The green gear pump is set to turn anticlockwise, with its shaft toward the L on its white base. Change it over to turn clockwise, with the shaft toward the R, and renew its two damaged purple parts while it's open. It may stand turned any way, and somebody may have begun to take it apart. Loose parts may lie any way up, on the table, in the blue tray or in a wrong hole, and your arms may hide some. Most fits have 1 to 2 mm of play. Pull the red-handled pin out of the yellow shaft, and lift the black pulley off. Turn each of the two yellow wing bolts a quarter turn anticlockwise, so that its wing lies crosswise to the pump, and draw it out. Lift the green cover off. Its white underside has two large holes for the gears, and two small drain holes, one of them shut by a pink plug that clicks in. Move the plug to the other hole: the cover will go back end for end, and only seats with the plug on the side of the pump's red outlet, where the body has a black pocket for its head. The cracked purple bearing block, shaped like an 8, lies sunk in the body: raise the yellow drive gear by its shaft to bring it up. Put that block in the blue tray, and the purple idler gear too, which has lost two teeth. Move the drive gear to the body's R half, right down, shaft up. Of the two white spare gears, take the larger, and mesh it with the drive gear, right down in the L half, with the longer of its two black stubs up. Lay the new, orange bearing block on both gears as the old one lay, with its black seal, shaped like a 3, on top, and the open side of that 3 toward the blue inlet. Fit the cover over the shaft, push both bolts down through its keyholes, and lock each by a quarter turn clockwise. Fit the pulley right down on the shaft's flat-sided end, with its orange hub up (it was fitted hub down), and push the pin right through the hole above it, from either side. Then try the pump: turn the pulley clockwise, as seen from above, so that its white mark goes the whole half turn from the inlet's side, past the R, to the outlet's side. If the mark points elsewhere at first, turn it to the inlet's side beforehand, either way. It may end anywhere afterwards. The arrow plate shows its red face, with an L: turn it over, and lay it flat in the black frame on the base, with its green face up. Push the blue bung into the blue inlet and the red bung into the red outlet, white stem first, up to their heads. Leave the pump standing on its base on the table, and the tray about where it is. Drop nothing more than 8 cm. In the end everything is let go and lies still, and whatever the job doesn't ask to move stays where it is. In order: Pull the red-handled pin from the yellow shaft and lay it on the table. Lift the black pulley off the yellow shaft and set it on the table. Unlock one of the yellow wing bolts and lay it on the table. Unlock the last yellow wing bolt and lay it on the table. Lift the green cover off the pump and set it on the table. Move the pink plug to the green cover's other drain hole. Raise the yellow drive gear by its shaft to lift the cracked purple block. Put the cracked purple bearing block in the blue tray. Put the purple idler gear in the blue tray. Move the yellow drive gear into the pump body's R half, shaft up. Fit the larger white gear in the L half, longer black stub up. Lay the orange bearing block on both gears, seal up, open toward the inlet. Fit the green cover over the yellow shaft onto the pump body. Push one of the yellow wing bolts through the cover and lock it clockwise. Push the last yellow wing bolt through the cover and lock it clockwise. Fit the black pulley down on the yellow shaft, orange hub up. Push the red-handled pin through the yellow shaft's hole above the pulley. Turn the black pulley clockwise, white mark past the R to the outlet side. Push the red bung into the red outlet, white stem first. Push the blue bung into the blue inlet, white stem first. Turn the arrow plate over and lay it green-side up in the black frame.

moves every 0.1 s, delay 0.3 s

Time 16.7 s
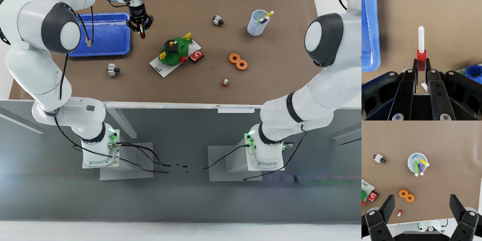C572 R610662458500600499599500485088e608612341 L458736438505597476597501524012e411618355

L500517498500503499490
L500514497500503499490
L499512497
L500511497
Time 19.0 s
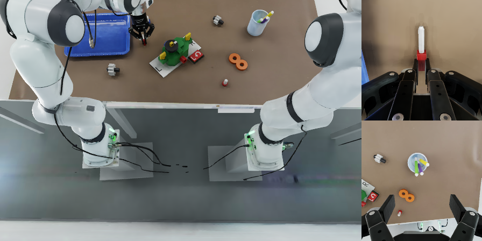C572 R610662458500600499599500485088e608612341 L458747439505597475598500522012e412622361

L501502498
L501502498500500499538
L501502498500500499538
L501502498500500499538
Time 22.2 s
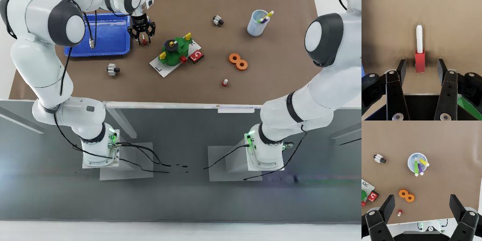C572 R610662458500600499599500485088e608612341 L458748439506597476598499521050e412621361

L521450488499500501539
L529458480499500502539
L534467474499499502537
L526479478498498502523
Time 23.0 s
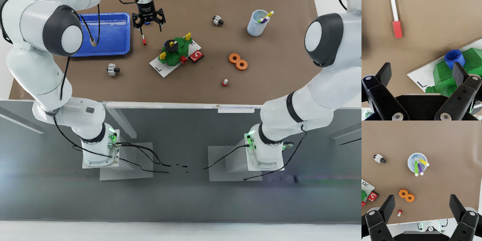C572 R610662458500600499599500485088e608612341 L471727435507597476598497518088e414618352

L525477480499497503500
L525477479499497503500
L525477478499497502500
L522479480499497502500
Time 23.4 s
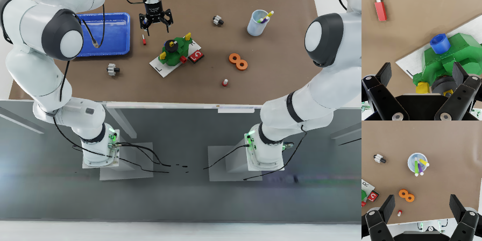C572 R610662458500600499599500485088e608612341 L479722430507597476598497518089e415617350

L519484482499497503500
L514489484499497503500
L512493485499497503500
L509495487499497503500
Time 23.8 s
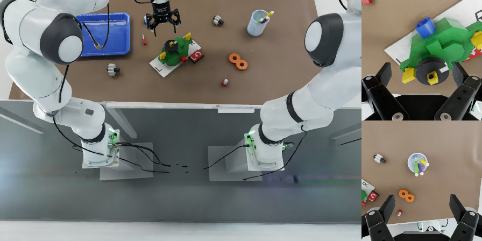C572 R610662458500600499599500485088e608612341 L488717425507597476598497518089e416616347

L507496488499496503500
L505496490499496503500
L502499492499496503500
L500502493499497502500
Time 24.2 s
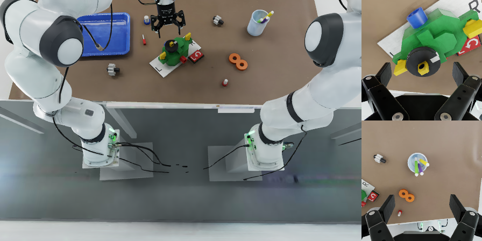C572 R610662458500600499599500485088e608612341 L493715422507597475598497518089e417616346

L499505494499497502500
L498506494499497502500
L498506495499497502500
L499505496500497502500
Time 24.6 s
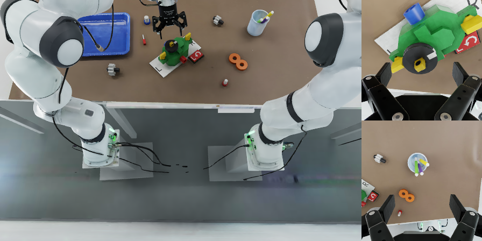C572 R610662458500600499599500485088e608612341 L494716420507597475598498518089e417616346

L499503497500497502500
L499503497500497502500
L499503497500497502500
L499503497500497502500
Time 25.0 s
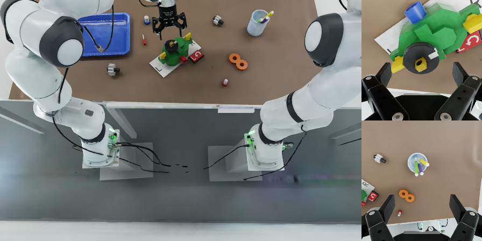C572 R610662458500600499599500485088e608612341 L494716420507596475598498518089e417616346

L499503497500497502500
L499503497500497502500
L499502498500497502500
L499502500
L498501501
L497501503
L497500503
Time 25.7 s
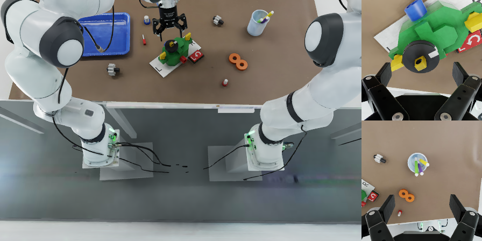C572 R610662458500600499599500485088e608612341 L494717418506596474598499520089e417616346

L497500503
L497500503
L497500503
L497500503
L497500503
L497500503
L498500502
L498500501
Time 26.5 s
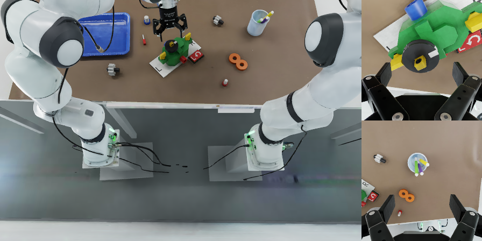C572 R610662458500600499599500485088e608612341 L494717419506596474598499521089e417616346

L499501501
hold
hold
hold
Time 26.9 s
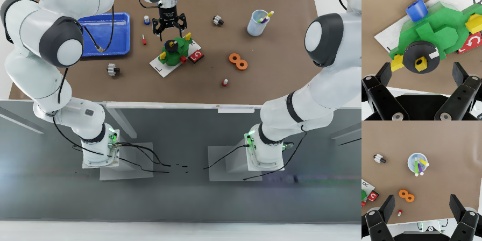C572 R610662458500600499599500485088e608612341 L494717419506596474598500521089e417616346

hold
hold
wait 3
L501505499
L501510498
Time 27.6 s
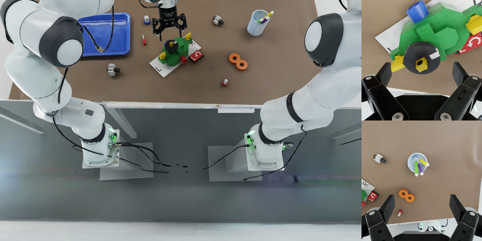C572 R610662458500600499599500485088e608612341 L493717419506597475598500521089e417616346

L501517496
L502520495
L502520496500500500500
L503516497
L503513498
L503511498
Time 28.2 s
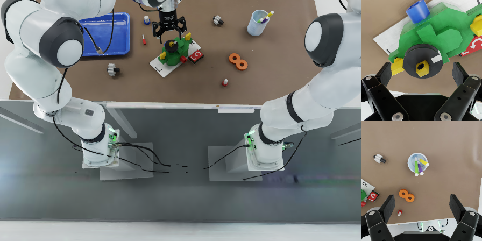C572 R610662458500600499599500485088e608612341 L493722418506597475598500521089e417616346

L504511498
L504510499
L504510499
L504510499
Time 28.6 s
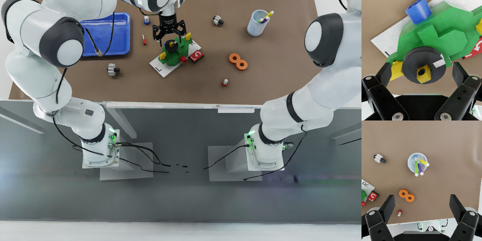C572 R610662458500600499599500485088e608612341 L493724417506597476598500521089e417616346

L504508499
L504506500
L504504500
L504503501
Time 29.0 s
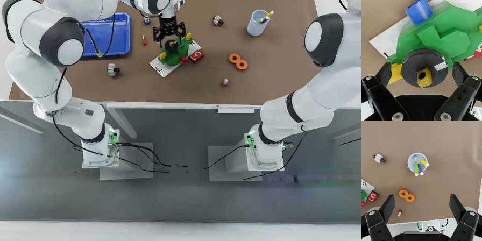C572 R610662458500600499599500485088e608612341 L493727416506597476598500521089e418616347

L504503501
L504503501
L504503501
L504503501
L504503500
L504502500
L503500501
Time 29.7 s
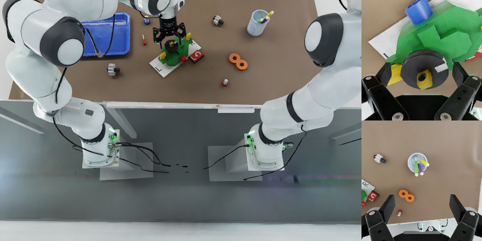C572 R610662458500600499599500485088e608612341 L493728416506597476598500521089e418617347

L502499502
L502498502
L502498502
L502498502
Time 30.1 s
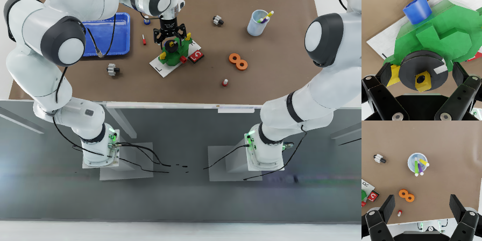C572 R610662458500600499599500485088e608612341 L494728416506597475598500521089e418617348

L502498502
L501499501
hold
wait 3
L499500500500500501460
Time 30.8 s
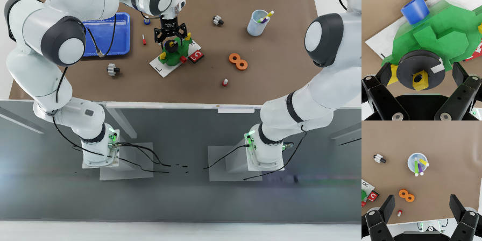C572 R610662458500600499599500485088e608612341 L494728416506597475598499521089e418617348

L499499500500500500460
L500499500500500500460
L500499500500500500460
L500499499500500500460
L500499499500500500460
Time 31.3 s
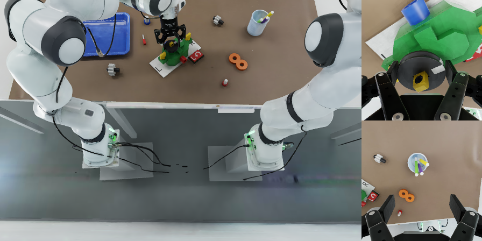C572 R610662458500600499599500485088e608612341 L494728417506597476598500521065e418617348

L500499499500500500460
hold
hold
hold
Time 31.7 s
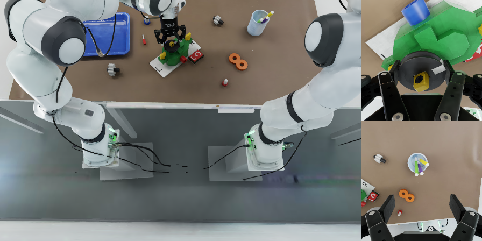C572 R610662458500600499599500485088e608612341 L494728417506597476598500521065e418617348

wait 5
L500497500
L500495500
L500488500
L500481500
L500472500
L500465500
L507459493
L514456486
L525467477
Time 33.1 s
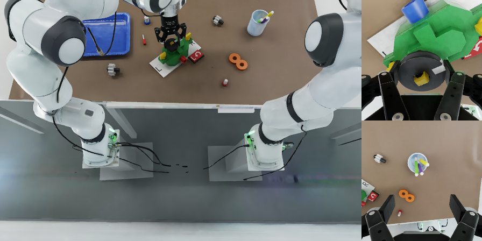C572 R610662458500600499599500485088e608612341 L495725417505597475598501521065e418617348

L535479469
L543490461
L532497467
L528505471
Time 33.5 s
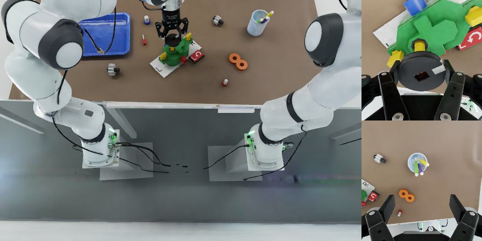C572 R610662458500600499599500485088e608612341 L499715414504597476598501521065e418616344

L528511475499499497490
L531517472499499497490
L527517476498499497490
L528523475498499498490
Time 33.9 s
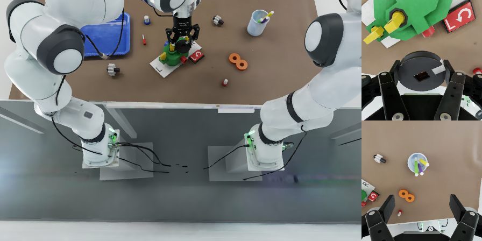C572 R610662458500600499599500485088e608612341 L509714404503597477598502520065e420616343

L528526476498499498490
L531530475
L524526480
L523529481
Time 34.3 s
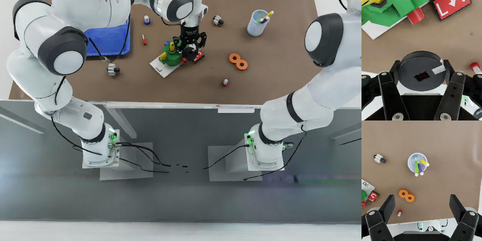C572 R610662458500600499599500485088e608612341 L516718398504597477598501520065e422616343

L523531482
L525535481
L520528484
L516530487
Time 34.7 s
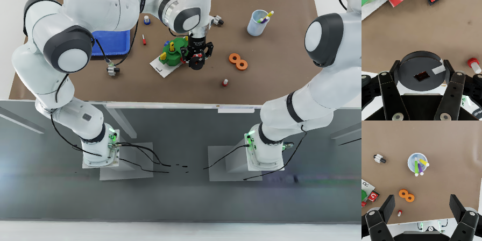C572 R610662458500600499599500485088e608612341 L524727390504597475598501521065e426619347

L512530491
L510528494
L507527496
L504524498
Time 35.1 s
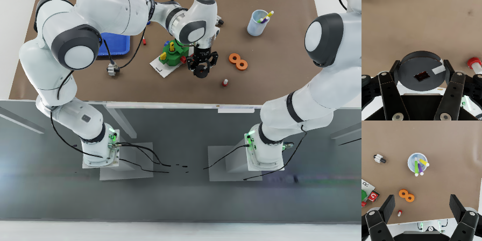C572 R610662458500600499599500485088e608612341 L530735385504597475598501520065e430621351

L502521500
L501516501
L500513501
L500511501
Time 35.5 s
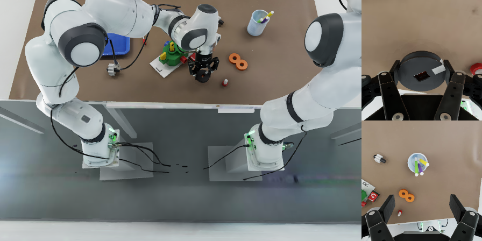C572 R610662458500600499599500485088e608612341 L531743384504597475598501520065e432624354

L500509501
L500510502
L499510502
L499510502
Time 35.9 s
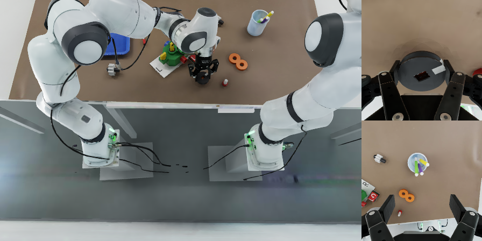C572 R610662458500600499599500485088e608612341 L531745384504597474598501520065e433625356

L499509502
L500507502
L500505502
L500504502
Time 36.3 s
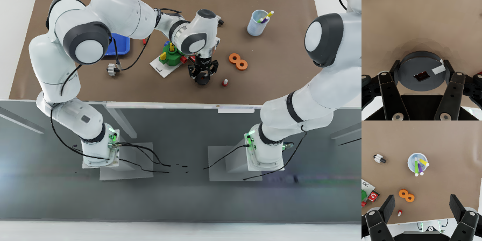C572 R610662458500600499599500485088e608612341 L531747384504597475598501520065e433625356

L500503502
L500503502
L499503501
L499502500
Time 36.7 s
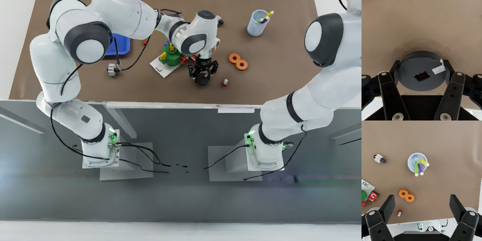C572 R610662458500600499599500485088e608612341 L531748384504597475598501520065e433626357

hold
hold
hold
L499500500500500500524
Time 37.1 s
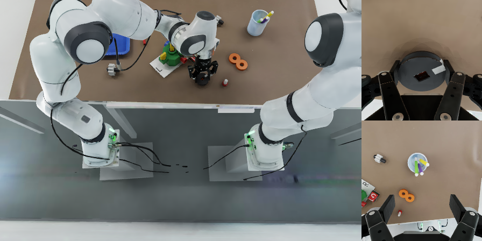C572 R610662458500600499599500485088e608612341 L531749384505597475598500521065e433626357

L499500500500500500524
L499500500500500500524
L499500500500500500517
hold
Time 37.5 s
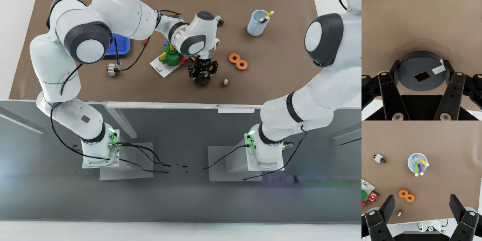C572 R610662458500600499599500485088e608612341 L532749384505597475598500521072e433626357

hold
hold
hold
hold
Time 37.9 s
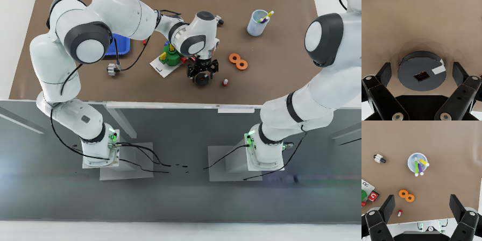C572 R610662458500600499599500485088e608612341 L531749384505597475598500521088e433626357

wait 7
R496502498500501500460 L500495501
R492503496500501500460 L500490502
R479508491501503499460 L499479505
R467513486502505499464 L499468507
R457517480503506499480 L492459509
R455518475503507498488 L485454509
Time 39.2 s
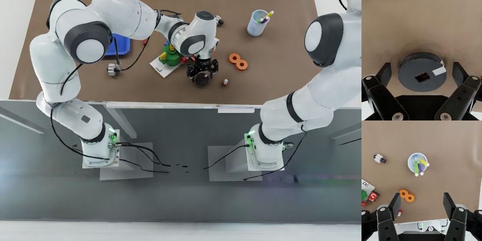C572 R610662458500600499599500485056e608612340 L531749385505597476598500521088e433625356

R457518471503507498500 L481454507
R460517470504507498500 L471459506498502499500
R463517471504507497500 L464465505497503499500
R464518472504508497500 L457471505497503499500
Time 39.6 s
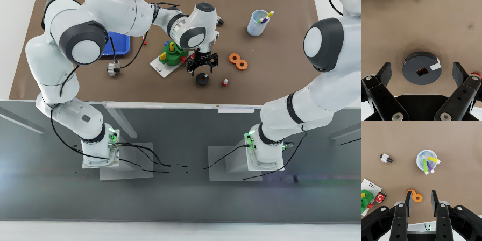C572 R596667455500600500598500479036e606611336 L529739390505597478597500522088e430623354

R474514477504506497500 L463479501497502499500
R475514478504506497500 L462480500497502499500
R474514479504506497500 L460479500498502498500
R469516477504507497500 L456477502498502498500
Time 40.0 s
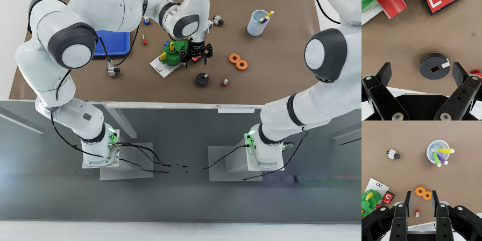C572 R584671450501600501596499474036e605610331 L521732394504597478598501522088e426619349

R475513480504505497500 L463479500498502498500
R474513480504505497500 L461478501498502498500
R474513479505506497500 L461477500498503498500
R470514478505507497500 L457476502498503498500
